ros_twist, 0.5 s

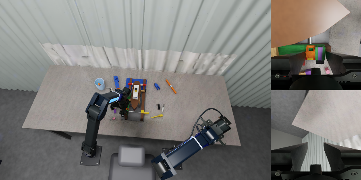R 138 -469 315, 32 -51 -80, 84 55 -1, 37. L 319 65 79, -11 -14 -98, -99 4 10, 50. Camera -82 -27 1173, 47 2 -88, 4 -100 0

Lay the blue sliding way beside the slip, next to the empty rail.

right_twist: {linear: {x: 0.000, y: 0.000, z: 0.000}, angular: {x: 0.00, y: 0.00, z: 0.00}}
right_gripper: {position: 0.038}
left_twist: {linear: {x: 0.012, y: 0.013, z: 0.087}, angular: {x: -0.02, y: -0.01, z: -0.10}}
left_gripper: {position: 0.049}
